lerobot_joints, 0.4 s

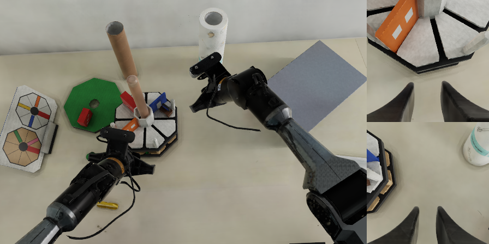R joints 30 113 -97 3 51 -5, 440 -58 180, 41 24 -88, 53 -85 2, 17. L joints -30 80 -41 14 28 -25, 287 167 133, 47 -12 -87, -26 -97 0, 27. Camera 70 22 865, 39 0 -92, -5 -100 -2
{"right_j1.pos": 30.1, "right_j2.pos": 112.6, "right_j3.pos": -96.6, "right_j4.pos": 3.1, "right_j5.pos": 50.6, "right_j6.pos": -5.3, "right_grip.pos": 17, "left_j1.pos": -30.4, "left_j2.pos": 79.6, "left_j3.pos": -41.3, "left_j4.pos": 14.0, "left_j5.pos": 28.5, "left_j6.pos": -25.1, "left_grip.pos": 27}

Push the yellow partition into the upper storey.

{"right_j1.pos": 30.1, "right_j2.pos": 112.6, "right_j3.pos": -96.6, "right_j4.pos": 3.1, "right_j5.pos": 50.6, "right_j6.pos": -5.3, "right_grip.pos": 17, "left_j1.pos": -15.5, "left_j2.pos": 78.8, "left_j3.pos": -40.7, "left_j4.pos": -16.3, "left_j5.pos": 27.4, "left_j6.pos": 27.1, "left_grip.pos": 27}
